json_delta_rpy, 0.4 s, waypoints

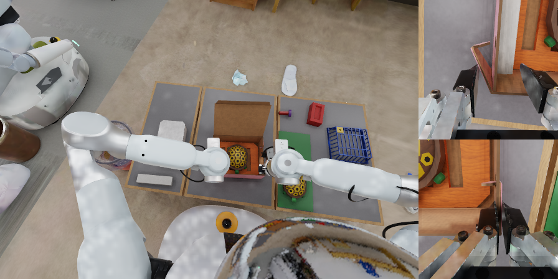R 343 -139 310, 14 1 -99, 8 -100 0, 5. L 319 85 313, 13 2 -99, 13 -99 0, 42. Camera 129 67 1183, 36 6 -93, 14 -99 -1

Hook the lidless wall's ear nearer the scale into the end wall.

{"right": {"position": {"x": -0.1, "y": 0.0, "z": 0.0}, "rotation": {"roll": -0.1, "pitch": 0.1, "yaw": 0.0}, "grip": 0.00}, "left": {"position": {"x": 2.9, "y": 3.8, "z": 1.0}, "rotation": {"roll": -0.2, "pitch": -0.3, "yaw": -2.3}, "grip": 0.06}}
